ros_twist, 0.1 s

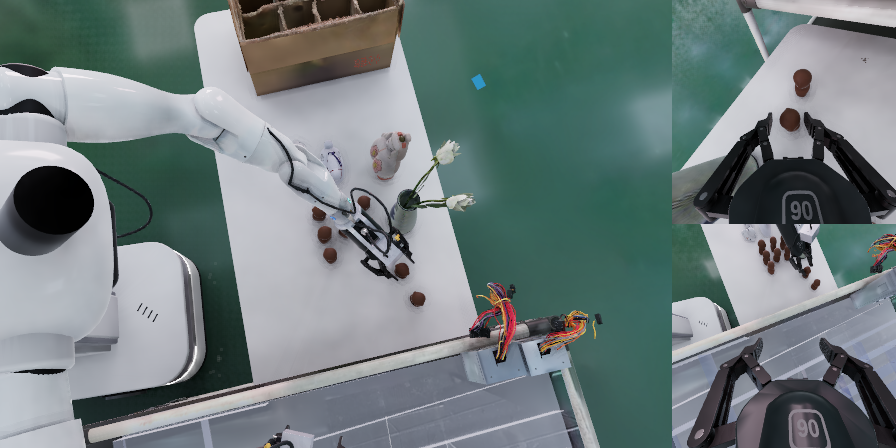R 342 -353 339, 27 44 -85, 94 -32 13, 95. L 604 -39 48, 53 -48 -70, -78 -59 -18, 56. Camera 404 -215 1333, 4 24 -97, 99 -15 0

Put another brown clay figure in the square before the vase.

right_twist: {linear: {x: 0.000, y: 0.000, z: 0.000}, angular: {x: 0.00, y: 0.00, z: 0.00}}
right_gripper: {position: 0.094}
left_twist: {linear: {x: 0.002, y: -0.008, z: 0.003}, angular: {x: 0.00, y: 0.00, z: 0.00}}
left_gripper: {position: 0.056}
